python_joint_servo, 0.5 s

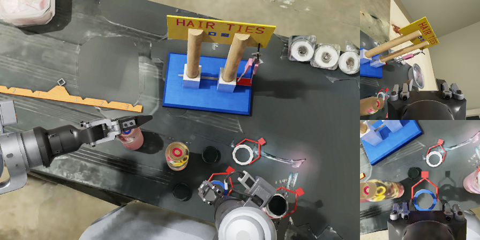R joints -67 52 -21 113 94 -11 58, 246 -88 109, 27 15 -95, -31 -92 -23, 59. L joints 99 -43 -25 -118 -92 24 15, 322 89 353, 55 -80 -25, -13 -38 92, 55. Camera 165 -23 1134, 21 6 -98, 26 -97 0
right.servo_j([-1.177, 0.913, -0.365, 1.968, 1.635, -0.196, 1.015])
right.gripper.move(0.059)
left.servo_j([1.719, -0.743, -0.444, -2.063, -1.605, 0.427, 0.270])
left.gripper.move(0.055)

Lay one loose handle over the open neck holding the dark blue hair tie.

right.servo_j([-1.243, 0.714, -0.378, 2.103, 1.416, -0.221, 0.659])
right.gripper.move(0.018)
left.servo_j([1.721, -0.608, -0.422, -2.021, -1.777, 0.465, 0.421])
left.gripper.move(0.069)
